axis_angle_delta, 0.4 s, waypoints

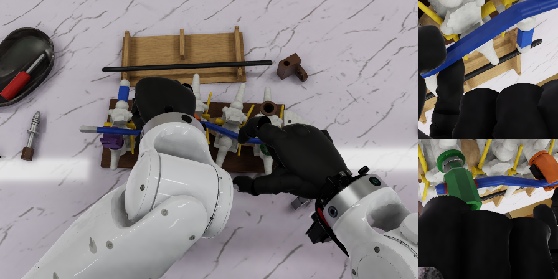R 323 -48 155, 3 85 -53, -98 12 14, 50, tips -31 -107 212, -18 -171 208, -24 -125 103, -9 -127 94, 10 -120 89. L 403 68 108, 4 -8 -100, 95 32 2, 7, tips 5 153 189, 5 157 181, -15 136 94, 0 135 82, 16 127 79. Camera 151 -2 700, 35 2 -93, 0 -100 -2

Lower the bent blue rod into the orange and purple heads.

right position: 0.0 0.0 0.0; rotation: -0.19 0.78 0.60 0.4; gripper: 5.3; thumb: 0.1 -0.1 0.0; index: 0.0 0.0 0.0
left position: 0.0 0.3 -1.2; rotation: -1.00 0.07 -0.02 4.2; gripper: 0.0; thumb: 0.0 0.0 0.0; index: 0.0 0.0 0.0
